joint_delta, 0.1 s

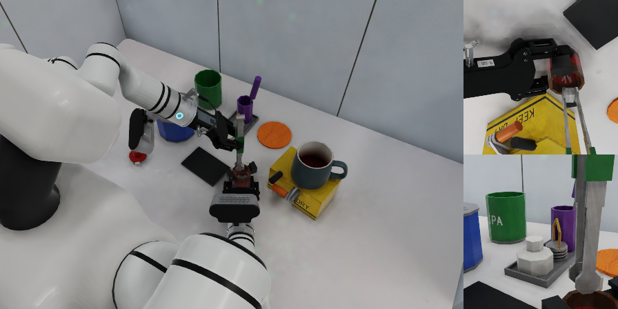R joints 6 117 -148 -54 -124 32 153, 392 -54 18, 83 45 -33, 48 -88 0, 47. L joints -41 -101 122 104 141 62 -15, 392 -38 179, 44 -56 -70, 79 62 0, 29. Camera -61 -293 835, 51 30 -81, 51 -86 0

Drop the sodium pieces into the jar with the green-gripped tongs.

R500500500500500500500454 L504491508488509489504491
